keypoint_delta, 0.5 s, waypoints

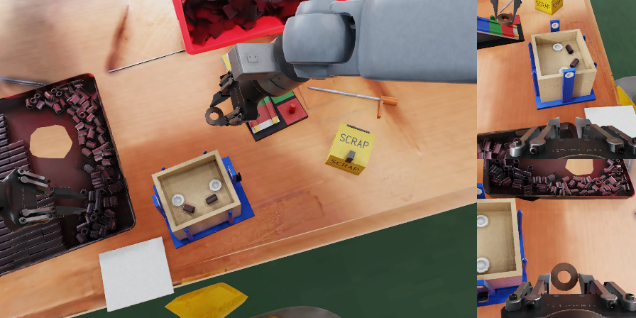R -43 687 350, -50 86 7, -22 -21 95, 35. L -268 666 170, 63 77 14, 22 -1 -97, 21. Camera 837, 0 94 35, 100 0 0

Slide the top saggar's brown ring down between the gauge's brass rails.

R554525620477482565492490496 L500500500501500496499500504
